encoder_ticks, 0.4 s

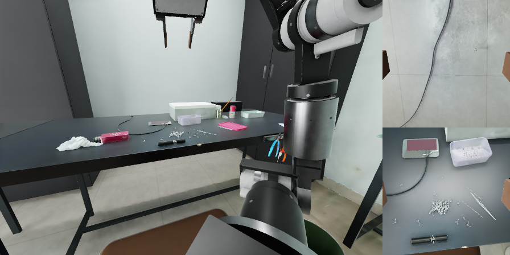R joints 81 96 -55 -28 129 120 42, 415 -426 355, 48 -48 -73, -68 -73 4, 74. L joints -44 39 4 -116 -113 100 -24, 492 470 -85, 28 4 -96, -64 -74 -21, 74. Torso joints 135. Base. Head -56 17. Camera 96 -35 208, 54 -79 -29, -83 -56 0
2974,3140,1426,1726,3511,3413,2531,74,1544,2497,2089,731,760,3189,1775,74,135,0,0,2048,1410,2243

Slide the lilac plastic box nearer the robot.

2759,2980,1425,1783,3553,3407,2397,74,1544,2497,2089,731,760,3189,1775,74,135,0,0,2048,1411,2243
